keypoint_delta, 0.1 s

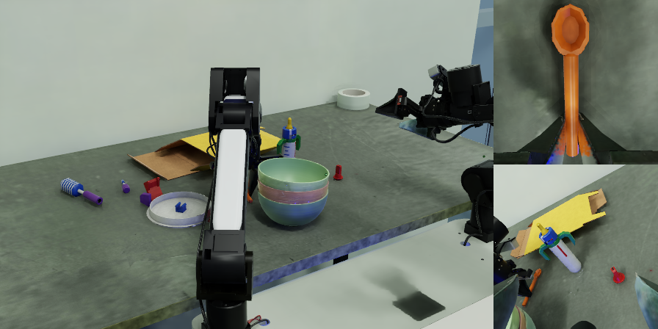R 315 399 1224, -69 31 66, 70 52 49, 88. L 2 580 1228, -1 100 0, 95 1 30, 9. Camera 592, 0 38 92, 100 0 0

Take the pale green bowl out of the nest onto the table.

R491495503524531509468485476 L498485499491501499509501505
